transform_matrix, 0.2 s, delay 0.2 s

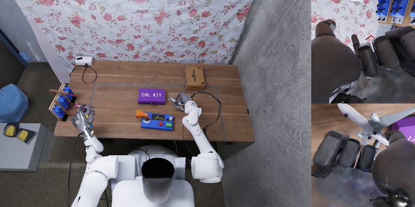R 548 -152 106, 3 44 -90, -81 54 24, 14, tips -53 -152 226, -54 -174 228, -21 -142 134, -1 -145 130, 17 -145 120. L 429 434 212, 80 6 -59, 30 83 48, 42, tips -80 142 216, -79 195 217, -35 150 115, -16 152 116, 7 158 114. Camera -142 16 1306, 49 -2 -87, 0 -100 2
right matrix: -0.587 -0.809 0.027 0.548 -0.721 0.539 0.435 -0.152 -0.367 0.236 -0.900 0.106; gripper: 0.014; thumb: -0.053 -0.152 0.226; index: -0.054 -0.174 0.228; middle: -0.021 -0.142 0.134; ring: -0.001 -0.145 0.130; little: 0.017 -0.145 0.120
left matrix: -0.516 0.296 0.804 0.429 0.561 0.826 0.055 0.434 -0.648 0.479 -0.593 0.212; gripper: 0.042; thumb: -0.080 0.142 0.216; index: -0.079 0.195 0.217; middle: -0.035 0.150 0.115; ring: -0.016 0.152 0.116; little: 0.007 0.158 0.114

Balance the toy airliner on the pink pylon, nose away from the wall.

right matrix: -0.612 -0.783 -0.110 0.556 -0.681 0.452 0.576 -0.123 -0.401 0.428 -0.810 0.133; gripper: 0.000; little: 0.017 -0.146 0.120
left matrix: -0.444 0.336 0.831 0.436 0.724 0.681 0.112 0.382 -0.528 0.651 -0.545 0.238; gripper: 0.039; thumb: -0.079 0.142 0.216; index: -0.079 0.194 0.217; little: 0.007 0.158 0.113
